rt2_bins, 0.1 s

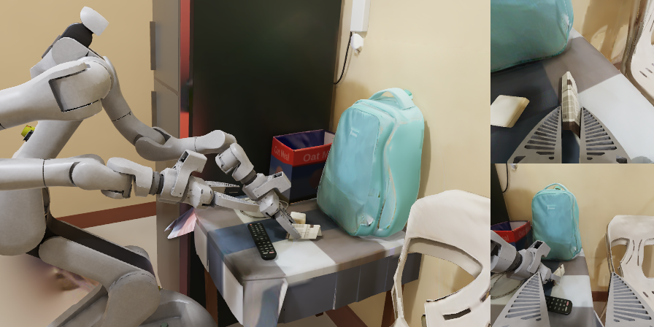R 347 -252 235, 94 2 -34, 2 -100 0, 119. L 573 -150 26, 57 -29 -77, -45 -89 0, 33. Camera 1 -1122 678, 35 87 -34, 93 -37 0

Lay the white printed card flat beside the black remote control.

0 128 128 128 128 128 128 2 128 128 128 128 128 128 186
